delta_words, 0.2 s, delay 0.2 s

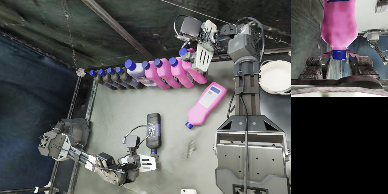R -183 556 362, -87 40 30, -32 1 -95, 30. L -433 766 40, 0 94 34, -100 -1 1, 53. Camera 823, -48 81 34, 86 51 0

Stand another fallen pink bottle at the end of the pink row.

R left 1 down 14 tipaway 1 cw 1 tipleft 2 close 30 L down 12 away 5 tipaway 0 open 1
